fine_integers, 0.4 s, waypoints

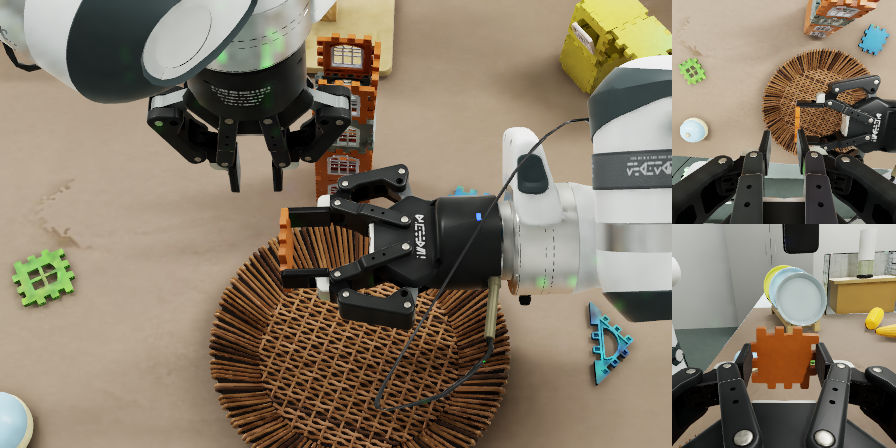R 378 51 170, -4 100 -6, 100 4 -4, 54. L 391 76 258, 1 2 -100, 5 -100 -2, 28. Camera -7 2 867, 50 2 -86, 4 -100 0
37780,5078,16968,-12436,-12402,-11237,5389,39087,7574,25756,-31225,-741,-160,2767

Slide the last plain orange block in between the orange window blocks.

38793,6174,18668,-11783,-12343,-11712,1403,38850,7202,24304,-31421,-864,-63,2821
